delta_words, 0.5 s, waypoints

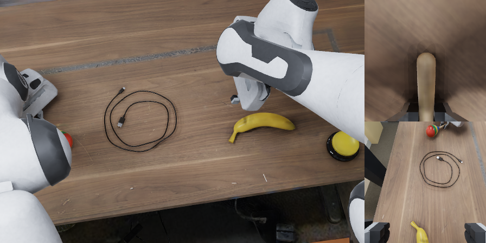R 114 885 510, -36 93 -8, -19 1 98, 77. L -410 1120 512, 26 94 -22, 63 0 78, 13. Camera 1136, 0 91 42, 100 0 0

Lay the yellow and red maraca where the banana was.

R left 43 up 6 away 3 tipaway 1 cw 2 tipright 2 open 1 L right 38 up 59 near 6 ccw 8 close 5
